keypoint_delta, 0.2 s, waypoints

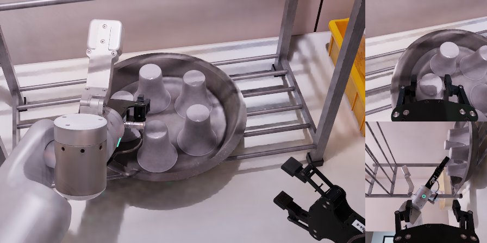R 134 598 382, -71 0 70, 0 100 1, 69. L -93 666 582, 8 57 82, 100 -1 -9, 47. Camera 782, 0 78 63, 100 0 0

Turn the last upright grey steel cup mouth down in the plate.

R499500499501496501502505502 L499497496505502498496502499
